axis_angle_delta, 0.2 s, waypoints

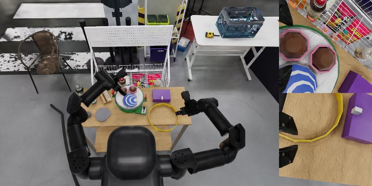R 437 -359 171, 31 13 -94, 23 -97 -6, 24. L 625 79 206, 24 -34 -91, -81 -59 0, 83. Camera -147 -31 1361, 54 -1 -84, -2 -100 1

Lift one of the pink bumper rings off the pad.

right position: -0.1 -0.2 0.6; rotation: -0.65 -0.58 -0.49 0.4; gripper: 2.4
left position: 0.1 0.0 -0.4; rotation: 0.68 0.67 -0.29 0.2; gripper: 8.3
